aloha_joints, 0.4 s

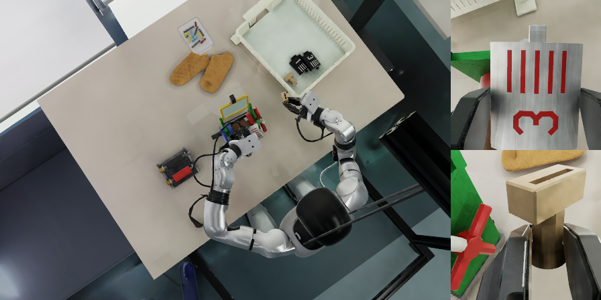R joints -41 -33 -24 -29 35 92 17, 357 -159 166, 82 40 -40, 39 -91 -11, 16. L joints -85 58 -60 0 -46 24 -48, 329 3 171, 19 -77 -60, -95 2 -31, 50. Camera 188 191 1474, 11 -7 -99, -55 -84 0
[-1.489, 1.012, -1.040, 0.008, -0.806, 0.425, -0.846, 0.61, -0.719, -0.568, -0.412, -0.500, 0.614, 1.606, 0.301, 0.19]

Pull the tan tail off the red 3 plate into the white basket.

[-1.574, 0.906, -1.158, 0.075, -0.639, 0.483, -0.863, 0.46, -1.000, -0.766, -0.188, 0.051, 0.445, 1.479, 0.189, 0.00]
